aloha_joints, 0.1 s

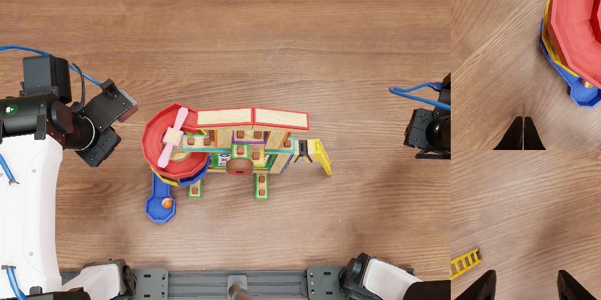R joints -20 78 74 -69 -1 -3, 275 -350 226, 30 -10 -95, -29 -96 1, 44. L joints 7 79 77 -76 12 49, 269 250 226, 23 -18 -96, -68 -73 -2, 3. Camera 26 42 910, 31 -2 -95, -1 -100 2
[0.125, 1.375, 1.336, -1.320, 0.205, 0.860, 0.03, -0.347, 1.359, 1.300, -1.197, -0.016, -0.050, 0.48]

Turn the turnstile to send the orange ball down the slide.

[0.187, 1.377, 1.324, -1.289, 0.161, 0.679, 0.02, -0.347, 1.359, 1.300, -1.197, -0.016, -0.050, 0.48]
